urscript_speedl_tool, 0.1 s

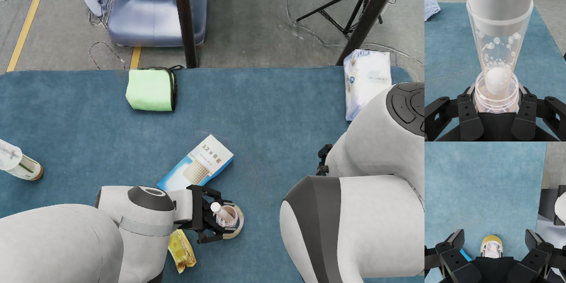R 195 572 128, 3 100 -2, 4 -2 -100, 85. L 17 794 129, 80 59 2, 3 -1 -100, 51. Camera 880, -3 92 39, 100 3 0

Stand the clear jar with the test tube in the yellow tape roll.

speedl(in_tool([0.000, 0.000, 0.000, 0.00, 0.00, 0.00]), a=5) # right
rq_move(0) # right
speedl(in_tool([-0.008, 0.003, 0.005, 0.00, 0.00, 0.00]), a=5) # left
rq_move(222) # left
